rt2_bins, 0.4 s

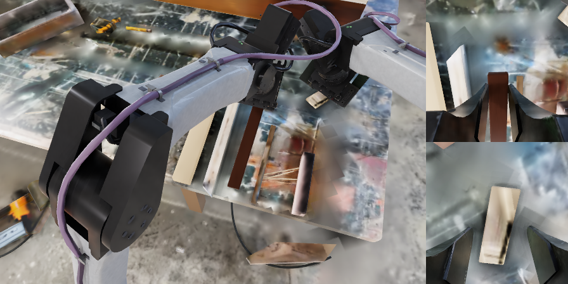R 505 -111 18, 44 -38 -81, -66 -75 0, 70. L 430 60 80, 54 -19 -82, -28 -96 4, 25. Camera 45 115 624, 46 7 -89, 6 -100 -4

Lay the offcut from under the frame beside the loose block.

0 128 128 129 128 127 127 255 126 130 105 134 139 128 255
